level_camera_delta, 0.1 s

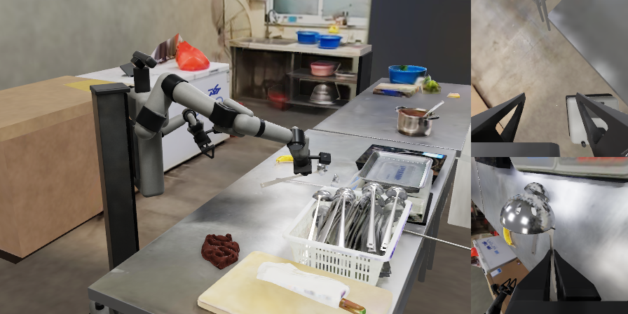R 276 723 1793, 26 79 55, -5 58 -81, 5. L -132 814 2297, 36 88 30, 37 16 -92, 89. Base. Camera 836, 0 34 94, 100 0 0

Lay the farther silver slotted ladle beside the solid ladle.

R509522510508504505495 L500500500
